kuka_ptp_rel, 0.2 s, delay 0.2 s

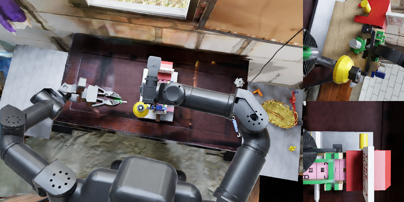R joints -93 -21 102 -104 -163 6 -75, 414 31 209, 20 1 -98, 4 -100 0, 7. L joints -60 63 -110 -78 71 -33 -55, 369 186 119, 5 -96 -26, -97 -11 23, 14. Camera 148 -8 1376, 19 3 -98, 16 -99 0

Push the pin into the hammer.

R: GRIP(3.3)
L: PTP_REL {A1 -3.43, A2 -5.10, A3 1.04, A4 4.09, A5 3.80, A6 7.78, A7 -3.21}
L: GRIP(0.0)
